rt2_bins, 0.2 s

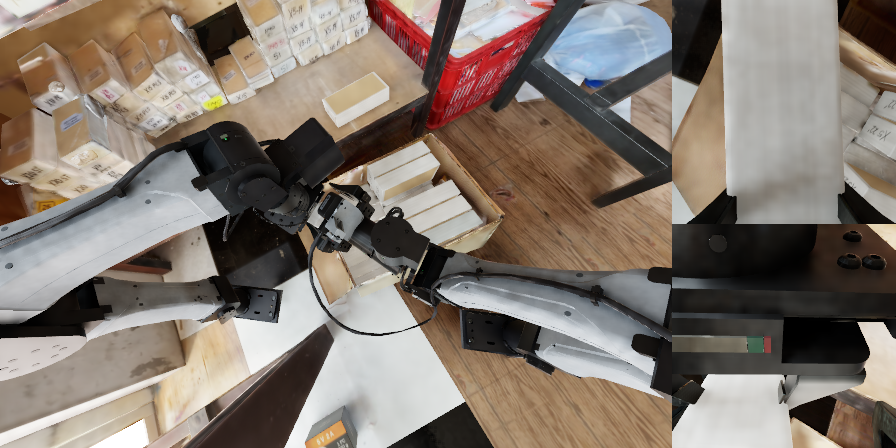R 213 93 166, 54 83 -13, 83 -50 24, 88. L 216 134 150, 24 6 -97, 86 -48 18, 40. Camera 54 -10 567, 29 17 -94, 10 -98 -15

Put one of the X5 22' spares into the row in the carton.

0 129 129 133 132 126 128 26 128 129 128 129 128 129 217
